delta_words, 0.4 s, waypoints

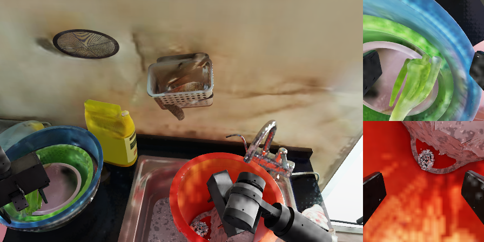R 138 765 411, -9 96 28, 35 30 -89, 74. L -394 684 371, -2 100 0, -77 -1 -64, 86. Camera 1014, 3 68 73, 100 -4 0

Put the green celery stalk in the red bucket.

R right 39 up 96 near 38 tipaway 6 ccw 16 open 3 L right 3 down 1 near 1 tipaway 0
